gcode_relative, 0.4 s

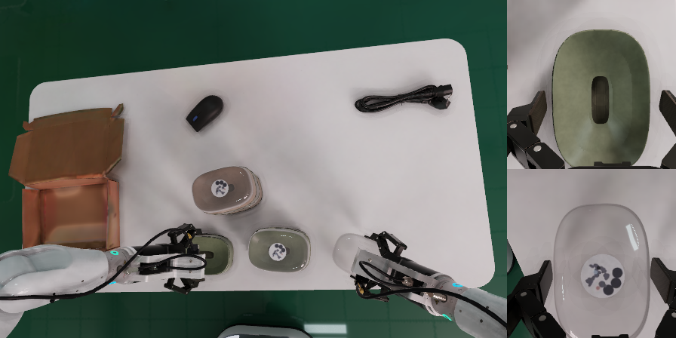R 368 -315 20, 15 42 -89, 94 -34 0, 92. L 358 55 31, -1 -38 -93, -100 3 0, 103. Camera 456 -200 894, 13 16 -98, 2 -99 -16

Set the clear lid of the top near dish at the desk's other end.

T1 G91 G1 X0.5 Y-0.7 Z-4.3 A0.2 B-0.3 C0.1 S103.2
T2 G91 G1 X0.7 Y-0.2 Z-9.4
